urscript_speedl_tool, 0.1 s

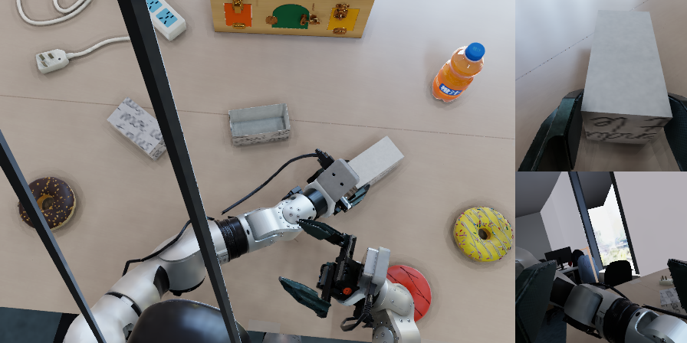R 50 680 95, -81 -43 39, 29 28 92, 82. L 174 876 258, 73 41 55, 61 0 -80, 52. Camera 917, 0 96 29, 100 0 0

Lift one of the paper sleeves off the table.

speedl(in_tool([0.000, 0.000, 0.000, 0.00, 0.00, 0.00]), a=5) # right
rq_move(0) # right
speedl(in_tool([0.004, 0.002, 0.001, 0.00, 0.00, 0.00]), a=5) # left
rq_move(102) # left
